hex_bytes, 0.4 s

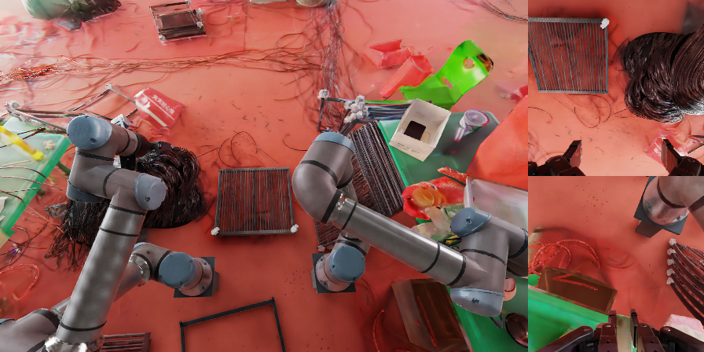R 577 790 98, 0 100 0, -39 0 92, 18. L -402 638 482, -1 87 49, -100 1 -4, 88. Camera 1355, -2 86 50, 100 3 0

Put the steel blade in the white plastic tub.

8008007AD800800800FFF800800800800800800000
